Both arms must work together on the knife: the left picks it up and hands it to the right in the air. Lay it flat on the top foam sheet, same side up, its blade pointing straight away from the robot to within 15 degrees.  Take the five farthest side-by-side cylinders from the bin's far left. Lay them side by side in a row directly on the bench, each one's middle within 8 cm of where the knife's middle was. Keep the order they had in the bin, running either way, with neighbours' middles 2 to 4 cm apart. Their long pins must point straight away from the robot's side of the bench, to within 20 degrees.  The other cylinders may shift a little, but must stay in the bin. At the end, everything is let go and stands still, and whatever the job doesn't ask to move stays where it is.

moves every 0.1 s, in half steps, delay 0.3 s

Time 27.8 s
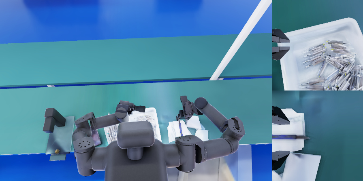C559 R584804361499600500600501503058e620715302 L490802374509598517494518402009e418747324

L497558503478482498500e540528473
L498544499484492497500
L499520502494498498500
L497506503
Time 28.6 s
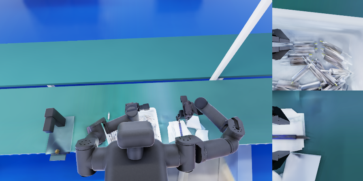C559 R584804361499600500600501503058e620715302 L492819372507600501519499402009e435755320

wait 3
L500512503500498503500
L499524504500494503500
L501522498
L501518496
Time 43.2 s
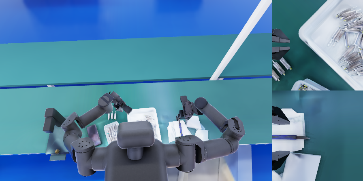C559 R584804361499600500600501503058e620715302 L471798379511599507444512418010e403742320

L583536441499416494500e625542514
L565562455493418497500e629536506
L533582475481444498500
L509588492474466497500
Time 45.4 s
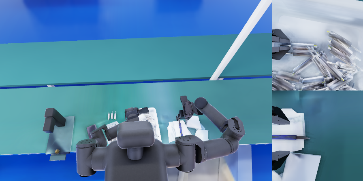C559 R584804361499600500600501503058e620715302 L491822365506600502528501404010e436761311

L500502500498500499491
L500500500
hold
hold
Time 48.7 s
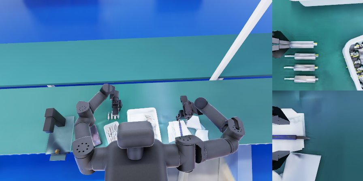C559 R584804361499600500600501503058e620715302 L456822390500600493400500497003e421730338

L500502500
L501500498
L501500498
hold
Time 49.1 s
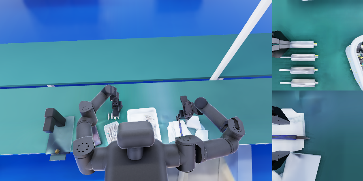C559 R584804361499600500600501503058e620715302 L455825390500600493400500497003e424730339

hold
hold
L500502500498500499514
L499502502500500500514
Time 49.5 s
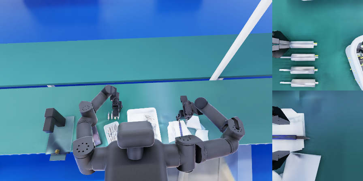C559 R584804361499600500600501503058e620715302 L455825390500600494400499497003e424730339

L497482503500500503511
L500464503
L503424503501490498500
L506392502501482498500
L520398491502462494500
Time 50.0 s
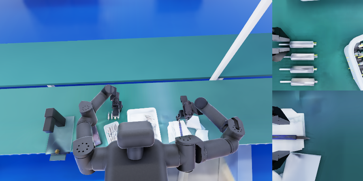C559 R584804361499600500600501503058e620715302 L455822389499600492400499497015e421730338

L539416477503444493500
L559456453504434488494
L577482444507428485494
L584498431509424486500
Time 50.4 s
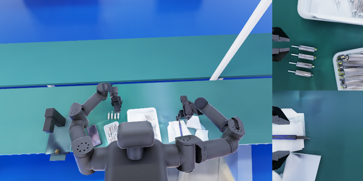C559 R584804361499600500600501503058e620715302 L458802388502600494405500468015e408732331

L585498430510422488500
L590498426511420486500
L597500424513418487500
L594506425509418492500
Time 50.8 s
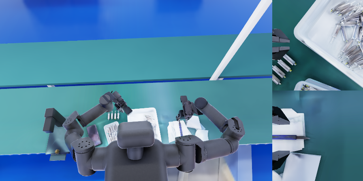C559 R584804361499600500600501503058e620715302 L472800378510599504434510425010e404742320

L590510426505418494500
L568534444498422496500e615530513
L547560464493428497500e607522504
L517570488483450499500
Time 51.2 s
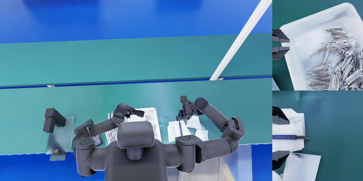C559 R584804361499600500600501503058e620715302 L487800366508598518487519403010e417754315

L507576495474468497500
L496558505480482496500
L499538502485494496500
L499518502494498498500
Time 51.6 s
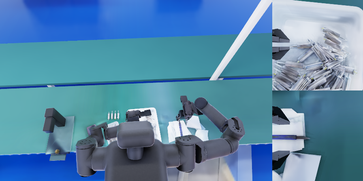C559 R584804361499600500600501503058e620715302 L493814361505600508525506403010e433759313

L499504504
hold
L499500504
L499500504
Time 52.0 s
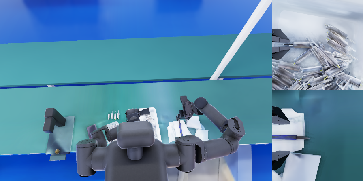C559 R584804361499600500600501503058e620715302 L493819361507600502528500404010e436762310

L499500504
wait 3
L498510499
L496522499
L497524495
L499518494
L503510497
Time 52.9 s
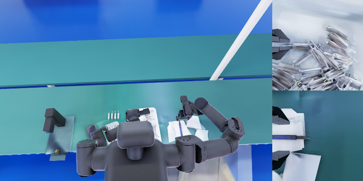C559 R584804361499600500600501503058e620715302 L492821362506600503527501404010e437762309

L501506498
L500502500497500500491
L500502497497500500491
hold
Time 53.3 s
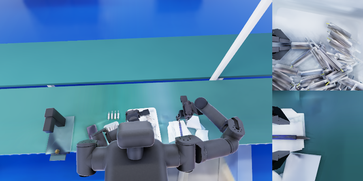C559 R584804361499600500600501503058e620715302 L492823361506600503528501404010e437763308

hold
hold
hold
hold
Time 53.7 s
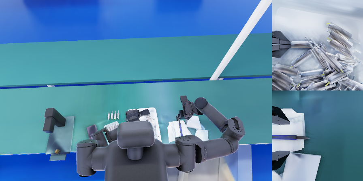C559 R584804361499600500600501503058e620715302 L492823361506600502528500404003e438763308

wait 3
L496498512
L490498522
L484494536
L480490540
L486460530510500503498
L492432517519502505498
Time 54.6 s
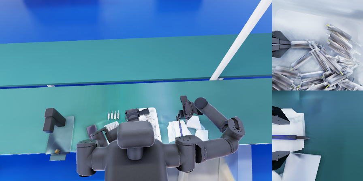C559 R584804361499600500600501503058e620715302 L491823364507600501527499404003e437762310

L497406510525522505498
L493394512527538504498
L480414525522558502498
L470442530510572500498
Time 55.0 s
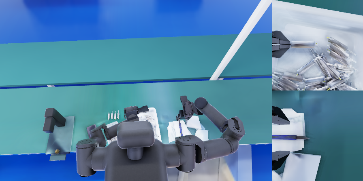C559 R584804361499600500600501503058e620715302 L490811367505599510522509403003e431759314

L452470541503574500498
L446482551498574499498e404438517
L436490556495572503498e424426534
L433488564494574508498
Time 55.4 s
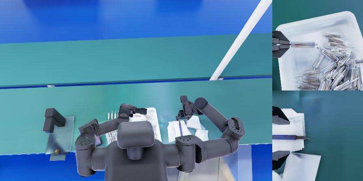C559 R584804361499600500600501503058e620715302 L485799371511598514472516405003e415751318

L434492562493574512498
L433494561494576513498
L440504555496576512498
L447514550496576512498
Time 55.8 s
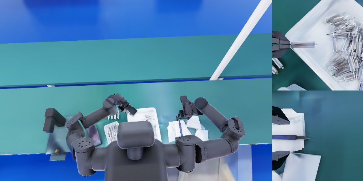C559 R584804361499600500600501503058e620715302 L474799380512599500425509435003e405739325

L461548538498564509498
L472578529501552506498
L482598509499530504498
L492602504499512504498
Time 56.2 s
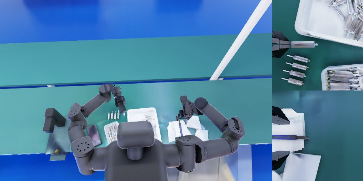C559 R584804361499600500600501503058e620715302 L464803389503600494402502482003e412730335

L497576500
L495550496
L496522502
L497506500
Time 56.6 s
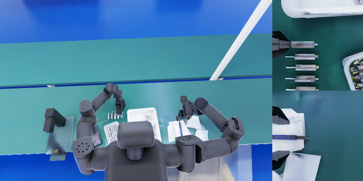C559 R584804361499600500600501503058e620715302 L463822390500600493400500497003e426730340

hold
hold
hold
L500502500500500500514
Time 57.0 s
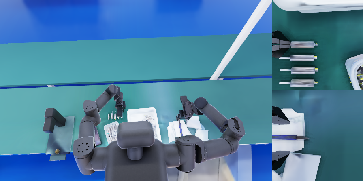C559 R584804361499600500600501503058e620715302 L462825390500600493400500497003e430730340

L500500503500500500514
L500490503500500500511
L500478503
L500454503
L500434503
L483424505501500498540
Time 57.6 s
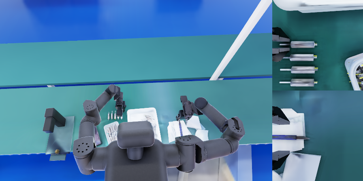C559 R584804361499600500600501503058e620715302 L462824390499600493400499497015e429730340

L466422504501500498540
L458442504501500498532
L462462503501500498513
L479484501
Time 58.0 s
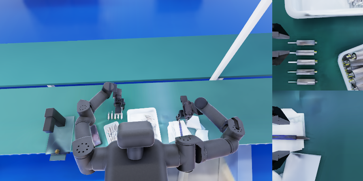C559 R584804361499600500600501503058e620715302 L458809390499600492400499497046e419728339

L495494503
L503498503
L502498501
hold
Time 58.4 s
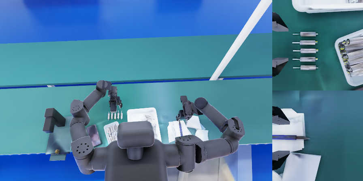C559 R584804361499600500600501503058e620715302 L453805390499600492400499497058e413726338

hold
hold
hold
hold
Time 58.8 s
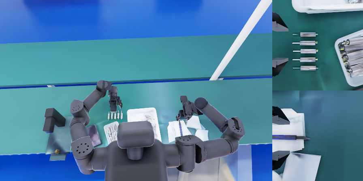C559 R584804361499600500600501503058e620715302 L454805390500600492400499497058e413726338

hold
hold
hold
hold
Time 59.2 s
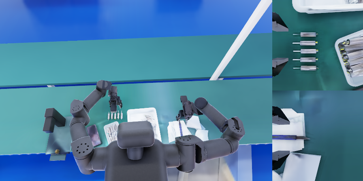C559 R584804361499600500600501503058e620715302 L454805390500600492400499497058e413726338

hold
hold
hold
hold
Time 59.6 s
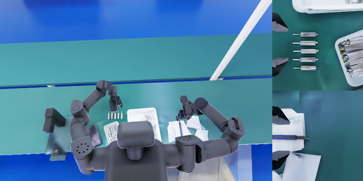C559 R584804361499600500600501503058e620715302 L454805390500600492400499497058e413726338

done
